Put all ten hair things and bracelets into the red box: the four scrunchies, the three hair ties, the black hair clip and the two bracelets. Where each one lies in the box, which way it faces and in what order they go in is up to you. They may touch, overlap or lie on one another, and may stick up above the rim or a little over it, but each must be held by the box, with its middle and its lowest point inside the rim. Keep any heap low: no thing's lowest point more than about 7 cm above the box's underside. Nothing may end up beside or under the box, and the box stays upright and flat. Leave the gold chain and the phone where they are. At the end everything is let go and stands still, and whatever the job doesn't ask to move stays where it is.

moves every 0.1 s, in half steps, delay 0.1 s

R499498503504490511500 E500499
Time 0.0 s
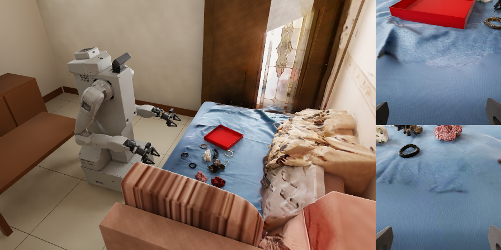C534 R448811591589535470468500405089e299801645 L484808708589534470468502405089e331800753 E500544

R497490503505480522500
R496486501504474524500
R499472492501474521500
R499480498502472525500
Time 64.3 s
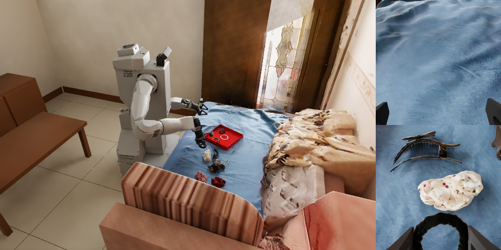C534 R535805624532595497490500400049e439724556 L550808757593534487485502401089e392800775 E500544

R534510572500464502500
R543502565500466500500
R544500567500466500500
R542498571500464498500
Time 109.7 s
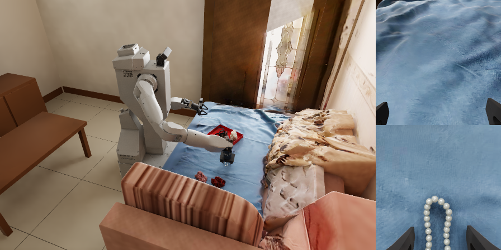C534 R578826598510595530595499470043e471737570 L550808758593534487485502401089e392800775 E500544

R499506504500500500490e496512503
R496506503500500502490
R494512503500500502490
R500506502500500500490
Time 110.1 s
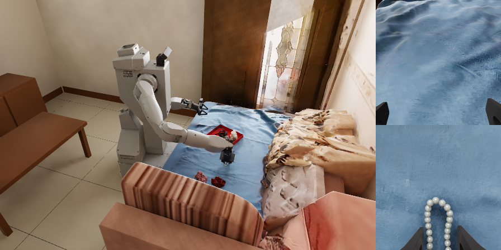C534 R577826599508595531596501471028e471738571 L550808757593534487485502401089e392800775 E500544

R502506500500500498490
R504492497499502496490
R504480497497502496490
R504466499497502496495
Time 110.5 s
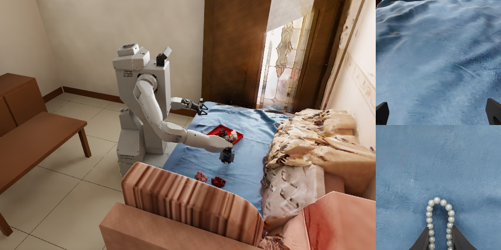C534 R577826599509595531595501470021e470737570 L550808757593534487485502401089e392800775 E500544

R499456506500500500495
R495456511500500500495
R497456519500502498505
R498472514
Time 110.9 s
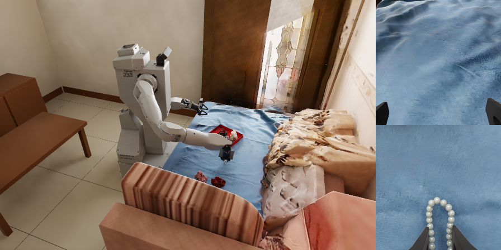C534 R575821602508595530595501470021e469736569 L550808757593534487485502401089e392800775 E500544

R499488504
R501494496
R501496494
R501494494
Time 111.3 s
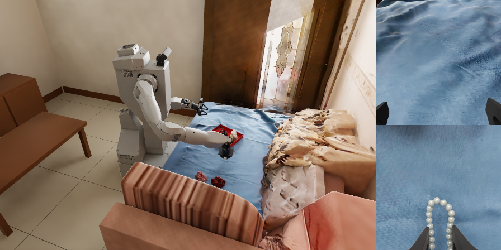C534 R575820604508595531596501471021e468735568 L550808757593534487485502401089e392800775 E500544

R501494494
R501494494
R501496494
R501496494
R501496496
R501496496
R501496496
R502496498
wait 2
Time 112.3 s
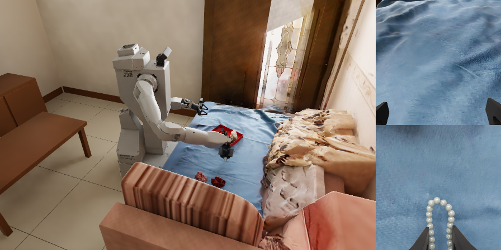C534 R575819604509595531596501471021e468735568 L550808757593534487485502401089e392800775 E500544

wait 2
R497490508
R495478519
R487476540500498500500
R485480563
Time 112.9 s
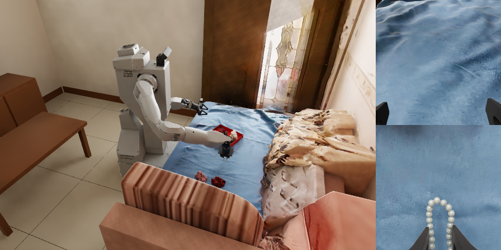C534 R574816606508595530595501469021e468734568 L550808757593534487485502401089e392800775 E500544

R480490573500494500500
R480494571
R480496571500494500500
R480498571
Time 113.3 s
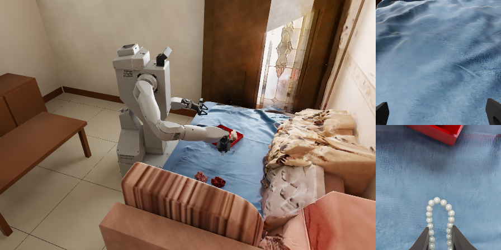C534 R570814618508595530596501471021e467734567 L550808757593534487485502401089e392800775 E500544

R478500574502496500500
R478500574502494500500e501520508
R478500576502494500500e506524511
R475508578500494502500
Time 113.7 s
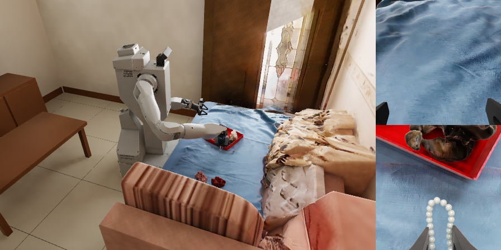C534 R569811630510595530596499473021e468735568 L550808757593534487485502401089e392800775 E500544

R470510577500494502500
R474506576500494500500
R477502578502494500500
R477502578502494502500
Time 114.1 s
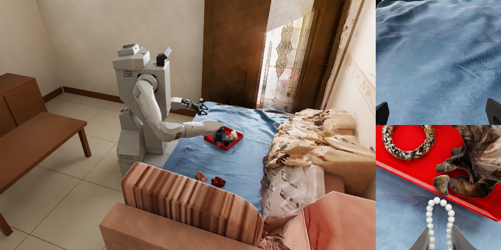C534 R564812643508595530597499475021e470738570 L550808757593534487485502401089e392800775 E500544

R475502578502494502500
R477502578
R475506578500494500500
R475510578500494500500
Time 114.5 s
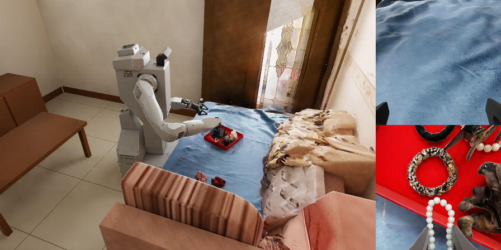C534 R560812656507595530597500477021e473740573 L550808757593534487485502401089e392800775 E500544

R477514578
R478522576
R482528559
R486530544
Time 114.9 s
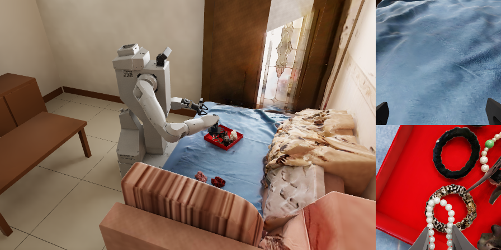C534 R558815668507595530598500479021e476744577 L550808757593534487485502401089e392800775 E500544

R494528527
R495526521
R498522516
R498518512
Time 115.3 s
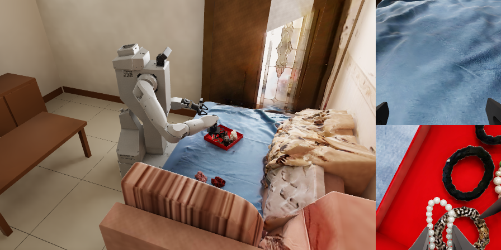C534 R557818672507595531598500479021e478747579 L550808757593534487485502401089e392800775 E500544

R497514508500498502520e509496505
R495512507500498502520e508492503
R497506506500498500514
R507492507
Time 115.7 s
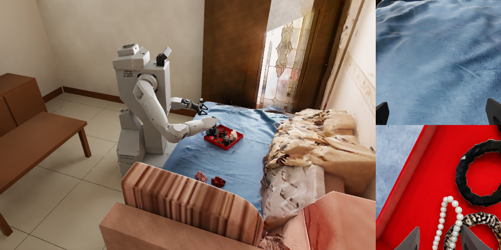C534 R555823672504595530598502479039e478747580 L550808757593534487485502401089e392800775 E500544

R505484503
R500480500
R499468492
R499456490e500466484
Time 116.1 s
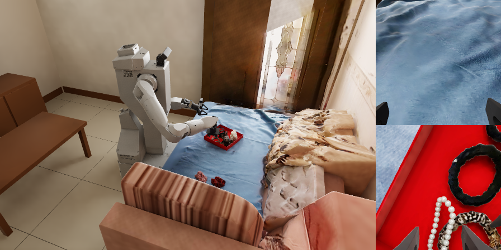C534 R556820672505595531598501480039e478745579 L550808757593534487485502401089e392800775 E500544

R497456480e495462478
R501456476
R494468475
R490474473500504500500
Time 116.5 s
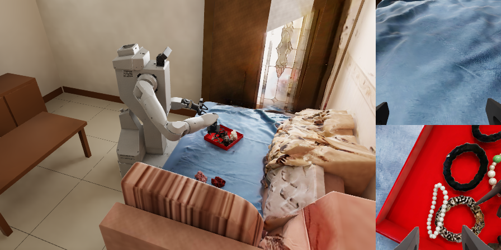C534 R556811668507595531598500479039e477740576 L550808757593534487485502401089e392800775 E500544

R494486483
R495494493
hold
R499498504
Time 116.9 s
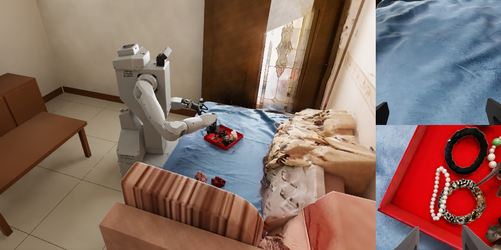C534 R554810665506595530597501477039e475738573 L550808757593534487485502401089e392800775 E500544

R499498506
R499498504
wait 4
R496494488500504500500
R492486475500508500500
R485486450500520500505
R479492424500532500505
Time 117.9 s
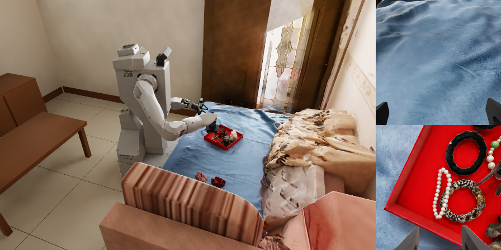C534 R554806663509595531596500472041e471738571 L550808758593534487485502401089e392800775 E500544

R472500417500538502506
R465508418499538504500
R463510422499538504506e438460462
R467502424501540504505
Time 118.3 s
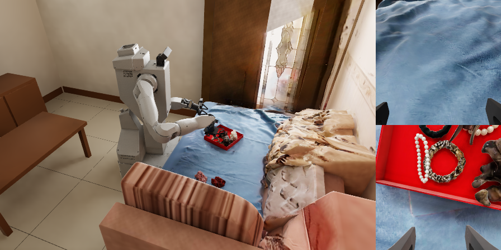C534 R550806649516595528586500449048e460734564 L550808758593534487486502401089e391800775 E500544

R477492418500542502506e449434463
R492474412497544496500
R495474416497544494506
R482486428500542498505
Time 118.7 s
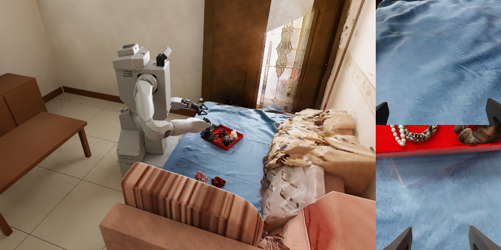C534 R546804634524595521567500425054e450726559 L550808758593534487486502401089e391800775 E500544

R475496433500540502506
R469506432501540504500
R471506433500540502506
R473502433500540500505
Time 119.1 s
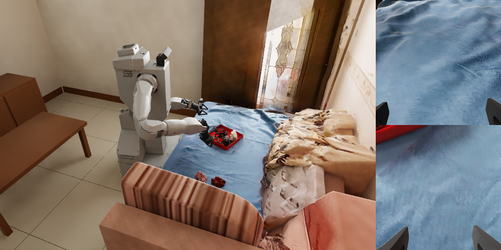C534 R542803621529595514543500410061e440723556 L550808758593534487486502401089e391800775 E500544

R475500433500540502506
R475498435500542502500
R477498434500542500506
R477498434500540500505
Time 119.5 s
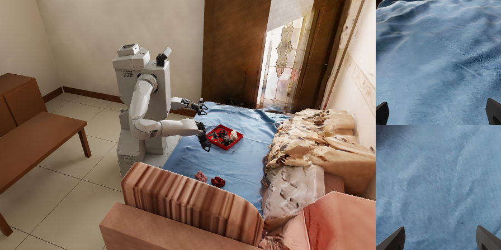C534 R539802609532595505516500401068e431720554 L550808758593534487486502401089e391800775 E500544

R475500433500540500506
R476498431500542500500
R474498431500542502506
R476496431500542502505
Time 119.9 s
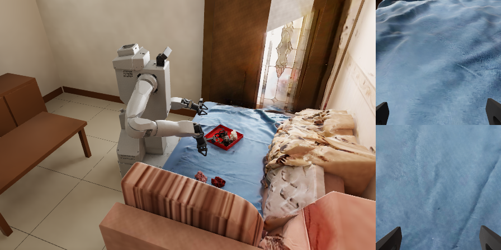C534 R534801597532595497487501401074e424717553 L550808758593534487486502401089e391800775 E500544

R478496428500542500506
R476496427500542500500
R475496419498542500506
R475496419498542500505
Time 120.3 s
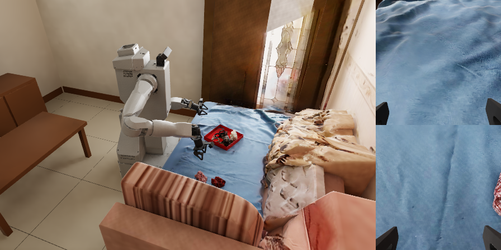C534 R530800584529595488460501408081e418715553 L550808758593534487486502401089e391800775 E500544

R475498419500540500506
R475498421500538500500
R485500446498524500500
R488504453498518500500
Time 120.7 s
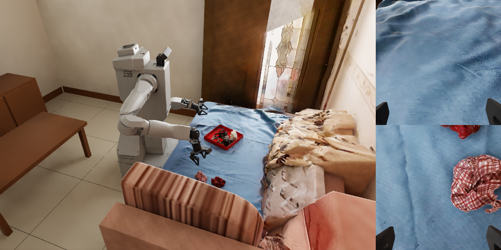C534 R526799570525595481439500420086e414713553 L550808758593534487486502401089e392800775 E500544

R488506455500518500500
R488508453500520500500
R491506465500514500500
R493512475500508502500
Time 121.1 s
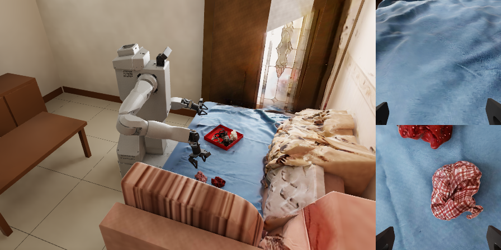C534 R524802564523595479432500427086e412712553 L550808758593534487486502401089e392800775 E500544

R506506481
R511504480
R506510485
R502512488500502500500
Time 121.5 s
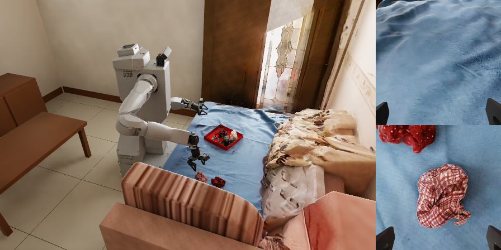C534 R524802560523595478430500429086e412712553 L550808758593534487486502401089e392800775 E500544

R501516492
R501518490
R501516490
R499510494
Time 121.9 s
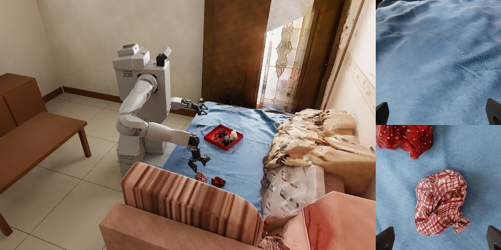C534 R525804558524595478430501429086e413713553 L550808758593534487486502401089e392800775 E500544

R498506498
R498506500
R498506500
R498506500
R498506500
R498506500
R498506500
hold
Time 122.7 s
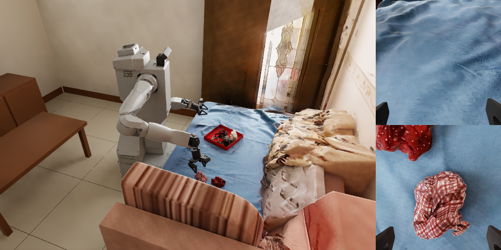C534 R525805558523595478430501429086e413713553 L550808758593534487486502401089e392800775 E500544

hold
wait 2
R503516495500502500500
R505532493
R507542493500504500500
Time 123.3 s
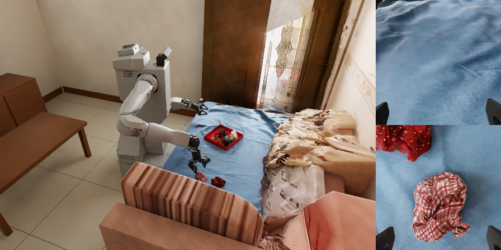C534 R525807557523595478429501429086e414714553 L550808758593534487486502401089e392800775 E500544

R507542495
R509538493500504500500
R509538493
R507536493
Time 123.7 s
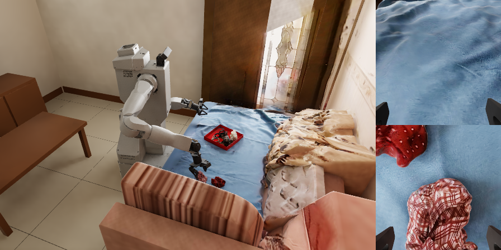C534 R527815556523595477428501431086e418716553 L550808758593534487486502401089e391800775 E500544

R507536495
R505526495
R505522495
R506514497500502500495
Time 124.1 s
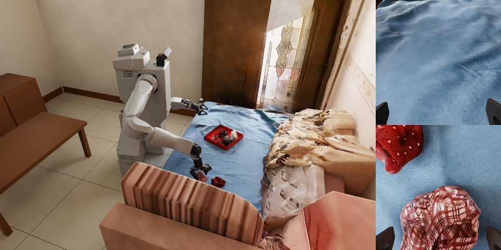C534 R528821555523595478428501431086e421718553 L550808758593534487486502401089e391800775 E500544

R504510497498502500495
R502506500500500500490
R500502500500500500490e496510501
R499500496500500500490e494508501
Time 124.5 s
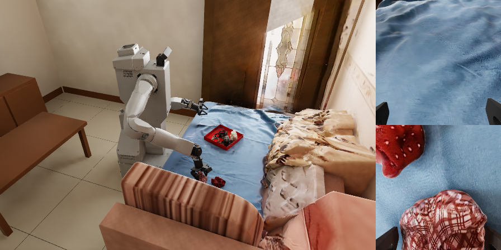C534 R529822555523595477427501431073e422718553 L550808758593534487486502401089e391800775 E500544

R494504499500500502490
R486510500501500504490
R488510500501500504490
R498500498498502500495
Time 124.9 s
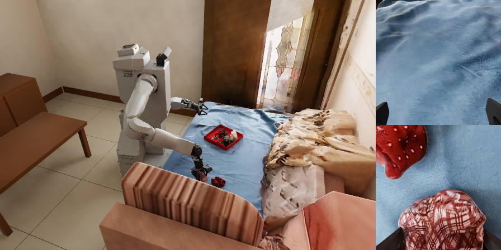C534 R529822555523595478427501431066e422719553 L550808758593534487486502401089e391800775 E500544

R500498498498502500495
R500486500500500500495
R500472500500500500505
R500460502
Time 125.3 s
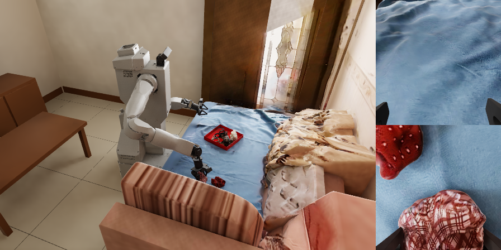C534 R528822555522595477427500431066e422719553 L550808758593534487486502401089e391800775 E500544

R503454508
R510452515500498498500
R513458522500494498500
R509474519
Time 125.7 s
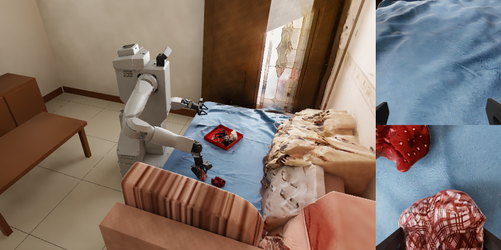C534 R529815558522595477428500430066e421717553 L550808758593534487486502401089e391800775 E500544

R503486508
R499492496
R499494496
R501494496
R501494496
R499494496
R500494498
R500494498
R502494498
R502494498
R500494498
R500496498
R501496496
R502496498
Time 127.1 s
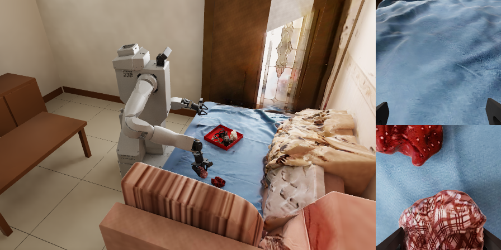C534 R529814559522595477429500429066e421717553 L550808758593534487486502401089e391800775 E500544

R502494498
R508494515500494500500
R512492531500486500500
R524490555500476500500
R528488571502470498500
R529490567502474498500
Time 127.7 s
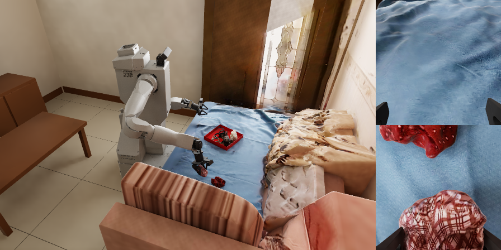C534 R531813565524595480439499421066e422718553 L550808758593534487485502401089e392800775 E500544

R527490567502472498500
R529490567500466500500
R523490551500474500500
R526490559502472498500
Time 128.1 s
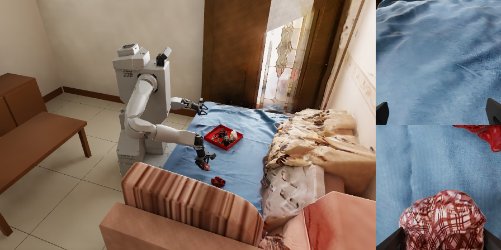C534 R535813577527595485455499411066e425719554 L550808758593534487485502401089e392800775 E500544

R529490567502466498500
R521492548500476500500
R522490556502474500500
R524490561500466498500
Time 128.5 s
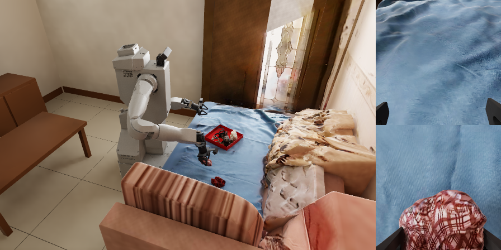C534 R539812587529595491473499404066e430721554 L550808758593534487485502401089e392800775 E500544

R530488573500460498500
R531490579502460500500
R531488577502460500500
R530488571500460498500
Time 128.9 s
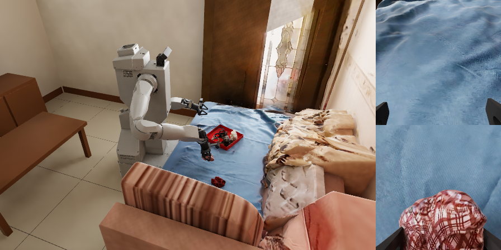C534 R544811600530595500500500400066e435723555 L550808758593534487485502401089e392800775 E500544

R528488569500460498500
R526490571502460500500
R528488569500460500500
R530488569500460498500
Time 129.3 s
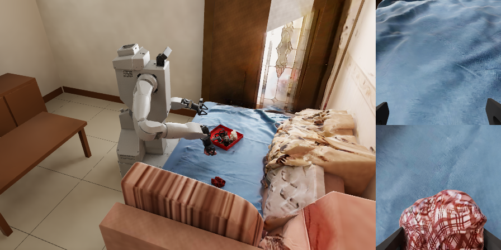C534 R549809613530595509528500404065e442725557 L550808758593534487485502401089e392800775 E500544

R530488569500460498500
R527490565500460500500
R529490563500460500500
R531488564500460498500
